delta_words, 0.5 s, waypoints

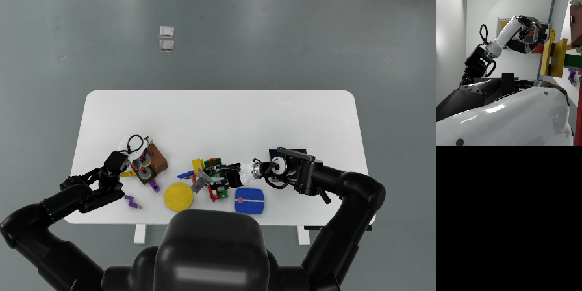R -58 997 340, -98 -10 14, -8 99 12, 15, tips -19 118 200, -20 161 220, -32 110 174, -53 115 167, -72 125 156. L -286 1062 413, 20 98 -4, 20 0 98, 14, tips 30 117 189, 33 168 199, 39 126 149, 60 131 142, 82 135 135. Camera 1221, -2 92 40, 100 2 0

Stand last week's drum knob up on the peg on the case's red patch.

R right 0 tipaway 0 close 15t500500500i500500500m500500500 L left 59 down 58 away 38 tipnear 1 ccw 22 tipright 2 close 14t500500500i500500500
